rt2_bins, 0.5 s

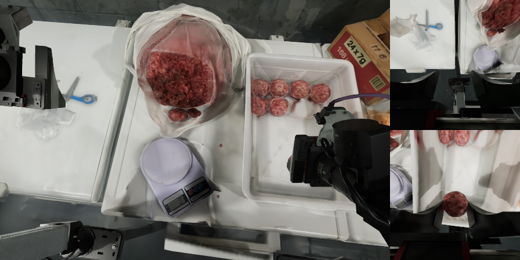R 247 -218 173, 57 10 -82, 14 -99 -2, 56. L 273 349 310, 47 -2 -88, -1 -100 2, 87. Camera 93 18 691, 37 5 -93, 13 -99 0

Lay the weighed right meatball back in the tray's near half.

0 131 95 89 126 125 109 103 128 128 128 128 128 128 0
